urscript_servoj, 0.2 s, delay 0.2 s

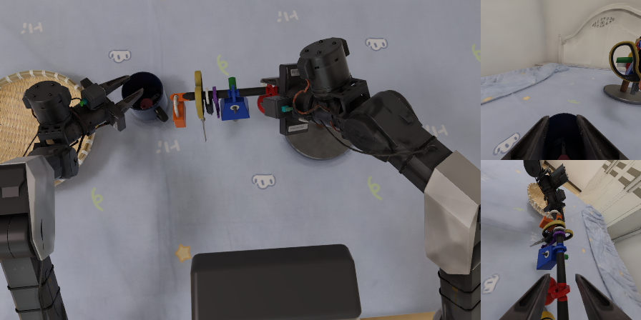R joints 34 116 -118 34 3 -68, 463 -38 254, 47 52 -71, 84 -3 54, 36. L joints 2 125 -76 -39 -46 22, 547 224 131, 62 -71 -34, -76 -65 -2, 36. Camera 168 32 1002, 23 -2 -97, -8 -100 0
servoj([0.5931, 2.0215, -2.0619, 0.5994, 0.0469, -1.1858]) # right
rq_move(158) # right
servoj([0.0357, 2.1744, -1.3179, -0.6763, -0.8034, 0.3818]) # left
rq_move(156) # left

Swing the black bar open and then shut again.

servoj([0.5891, 1.9279, -2.0311, 0.6472, 0.0513, -1.1953]) # right
rq_move(155) # left
